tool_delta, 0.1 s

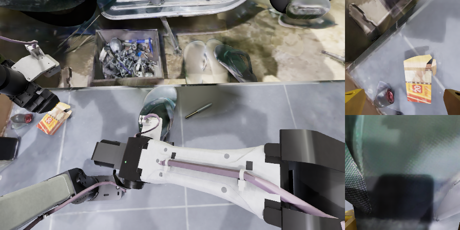R -53 535 53, 2 97 25, 100 -1 -4, 74. L -365 425 198, -11 97 22, 79 22 -58, 78. Camera 719, 2 95 30, 100 -2 0

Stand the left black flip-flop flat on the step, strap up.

R498507500498503499459 L500500500500500500501
